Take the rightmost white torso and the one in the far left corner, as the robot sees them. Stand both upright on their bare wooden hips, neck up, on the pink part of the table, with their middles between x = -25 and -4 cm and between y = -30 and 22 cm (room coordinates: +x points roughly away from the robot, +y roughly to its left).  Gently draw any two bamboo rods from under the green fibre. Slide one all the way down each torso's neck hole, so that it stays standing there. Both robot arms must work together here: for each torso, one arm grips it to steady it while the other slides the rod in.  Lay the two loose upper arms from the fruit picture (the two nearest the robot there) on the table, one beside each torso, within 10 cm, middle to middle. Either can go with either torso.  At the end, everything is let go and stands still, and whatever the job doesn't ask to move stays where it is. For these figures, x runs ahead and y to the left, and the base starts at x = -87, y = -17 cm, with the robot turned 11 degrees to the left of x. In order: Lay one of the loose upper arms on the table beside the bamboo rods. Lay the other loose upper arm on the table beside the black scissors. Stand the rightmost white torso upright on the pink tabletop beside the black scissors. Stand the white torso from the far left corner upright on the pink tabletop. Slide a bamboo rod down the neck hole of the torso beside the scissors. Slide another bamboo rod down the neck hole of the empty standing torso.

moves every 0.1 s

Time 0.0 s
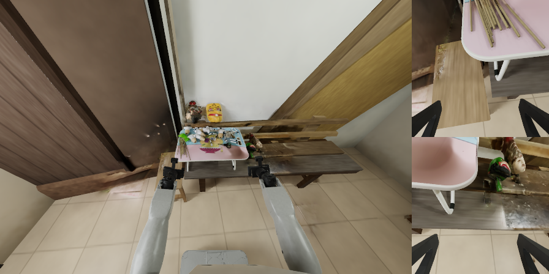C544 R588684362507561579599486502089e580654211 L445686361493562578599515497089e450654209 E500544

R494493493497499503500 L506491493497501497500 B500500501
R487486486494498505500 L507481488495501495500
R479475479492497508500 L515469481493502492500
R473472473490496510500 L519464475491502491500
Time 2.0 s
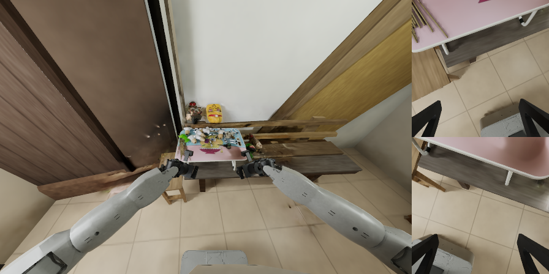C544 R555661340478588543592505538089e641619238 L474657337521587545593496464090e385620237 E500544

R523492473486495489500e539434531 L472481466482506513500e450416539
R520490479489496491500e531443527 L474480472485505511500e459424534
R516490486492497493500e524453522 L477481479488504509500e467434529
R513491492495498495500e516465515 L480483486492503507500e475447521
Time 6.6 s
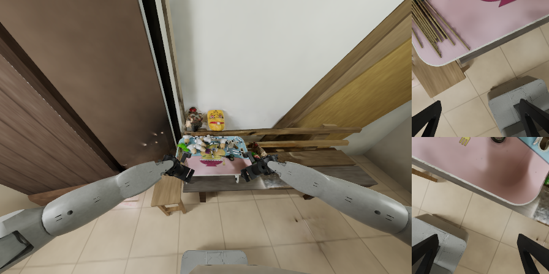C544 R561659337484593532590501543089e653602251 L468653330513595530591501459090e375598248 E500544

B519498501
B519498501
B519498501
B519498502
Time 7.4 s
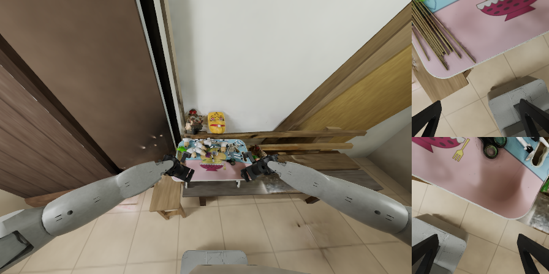C544 R561657337484593532591501542089e651600250 L468651332513595530591501458090e373596251 E500544

B520498501
B519497501
B519497501
B519498501
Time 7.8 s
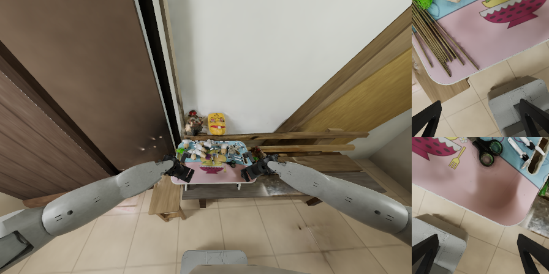C543 R561660337484593532591501542089e652603250 L469654333513595530591501458090e374599252 E500544

B519498502
B520498502
B520498501
B520498501
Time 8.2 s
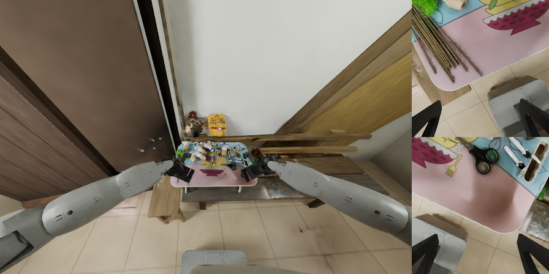C544 R562659332484593532591501541089e652602245 L469653328513595530590501457090e374598248 E500544

B519498501
B519498501
B519498501
B519498501
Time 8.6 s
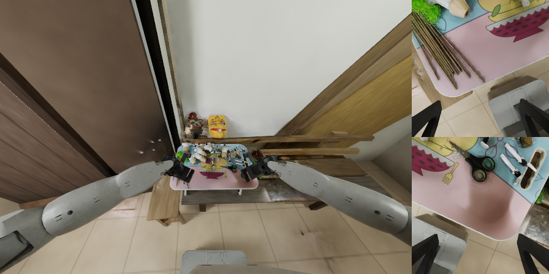C544 R562658338484593532591501542089e653600251 L469651333513595530591501458090e375597252 E500544

B519498502
B519498502
B520498501
B520498501
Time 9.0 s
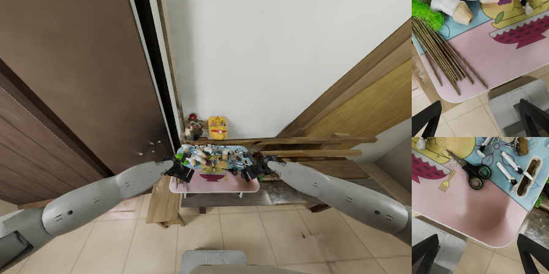C544 R562659335484593532591501542089e653602248 L469653331513595530591501458090e375598250 E500544

B520498501
B519498501
B519498501
B519498501
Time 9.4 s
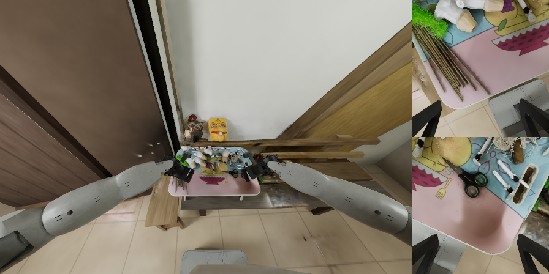C544 R561659337484593532590501543089e652602250 L468653331513595530591501459090e374598250 E500544

B519498502
B519498502
B519498501
B519498501
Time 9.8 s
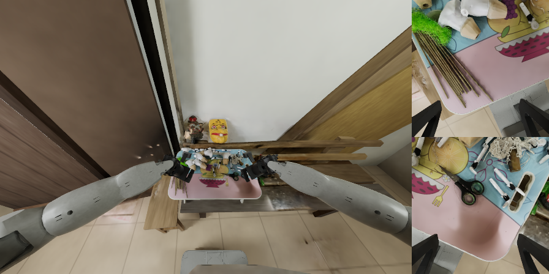C544 R560659337484593532590501543089e652602250 L468653331513595530591501459090e374599249 E500544

B520498501
B520497501
B520497501
B520497501
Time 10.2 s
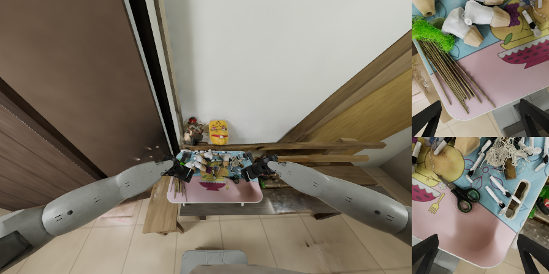C544 R563654338484593532590501543089e655597252 L470648332513595530591501459090e377593250 E500544

B519498501
B519498502
B519498502
B519498501
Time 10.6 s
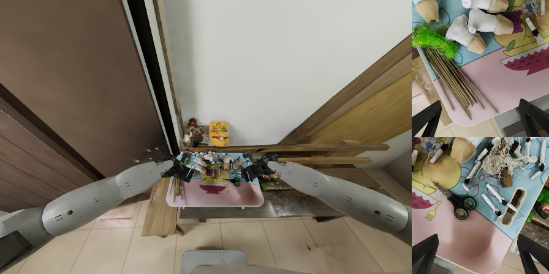C544 R563658337484593532591501541089e653601250 L470652333513595530591501458090e375597252 E500544

B519498501
B519498501
B519498501
B520498501
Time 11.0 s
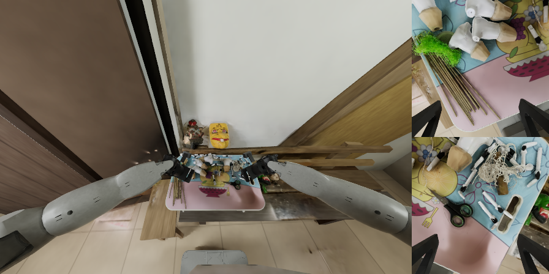C544 R554657336485593532592501540089e644600247 L462651333514595530590501456090e366596254 E500544

B520498502
B520498502
B520498501
B519498501
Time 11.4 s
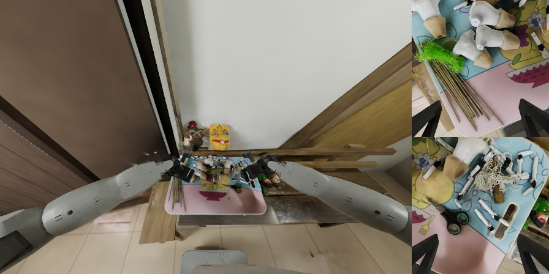C544 R564657340484593532590501543089e656600254 L471651334513595530591501459090e378596252 E500544

B519498501
B519498501
B514498501
B509498501
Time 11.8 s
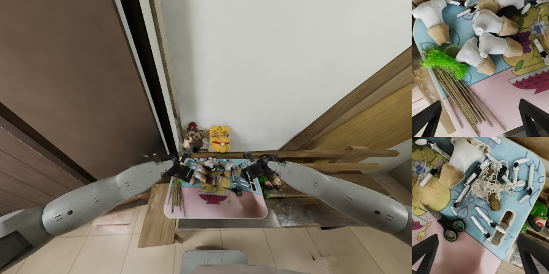C544 R561657336484593532591501541089e651600248 L468651332513595530590501457090e373597251 E500544

B505499500
hold
hold
hold
hold
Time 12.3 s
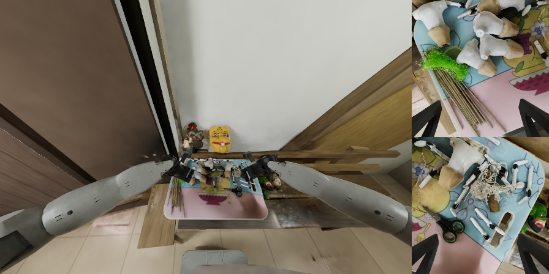C543 R559656333484593532591501542089e650599246 L467650328513595530591501458090e372595247 E500544

L510503498501497499460
L521508495502494499460
L533511491502492499460
L538510490502491498479e507437566
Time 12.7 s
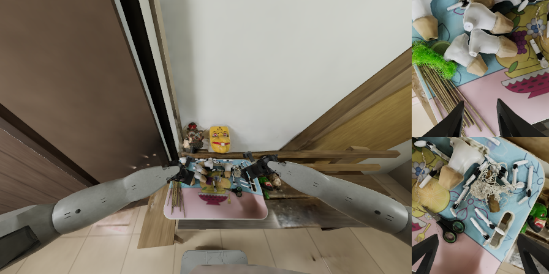C543 R559656333484593532591501542089e650599246 L473655323513595530593499463035e374594251 E500544

L535504500505488499495e512424577
L540506500507484500500e525407596
L547514494507481500500e536412597
L553521490506481497500e544422592
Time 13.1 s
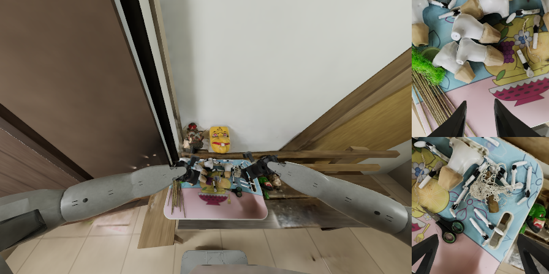C543 R560656333485593532591500542089e650598245 L481654324514593533595497468032e376587261 E500544

R500498499 L542520493506482499500e543426582
Re494479496 L531518497507483502500e541432571
Re492476495 L520517499507485505500e539438559
R499497499e491475495 L524522500507485502500e544455551
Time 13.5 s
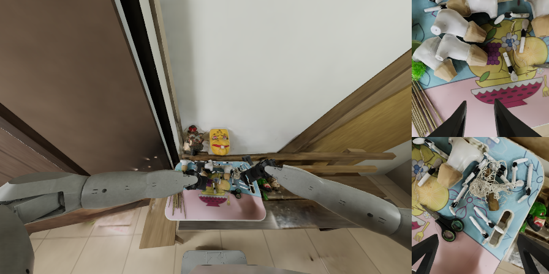C544 R567665336484594532591501542089e657601249 L497665325512592536598496479032e391584275 E500544

R499498500e490476495 L519518502506489502500e539467537
Re490476495 L515509502504493504500e532476522
R500504498e489477494 L521504497502495500500e530487511
R499505497e489477494 L514498497501496500500
